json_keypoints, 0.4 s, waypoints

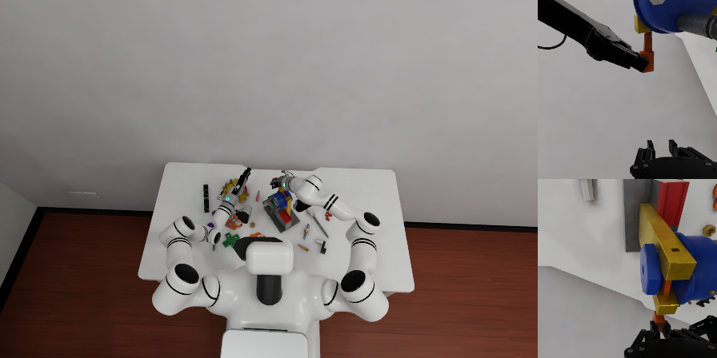R 511 -2 206, 52 37 -77, -56 83 2, 11. L 556 118 195, 92 -38 -8, -2 15 -99, 27. Camera -157 -18 1373, 50 3 -87, 4 -100 -2
{"right": {"points": [449.5, -46.3, 298.3, 520.3, -15.0, 205.3, 502.6, 11.0, 205.9]}, "left": {"points": [445.6, 163.3, 203.9, 555.8, 121.3, 171.4, 556.7, 114.1, 218.1]}}

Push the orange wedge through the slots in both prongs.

{"right": {"points": [445.8, -48.8, 298.4, 513.4, -13.0, 205.4, 502.2, 3.5, 205.8]}, "left": {"points": [445.5, 163.1, 203.9, 555.7, 121.4, 171.3, 556.6, 114.0, 218.2]}}
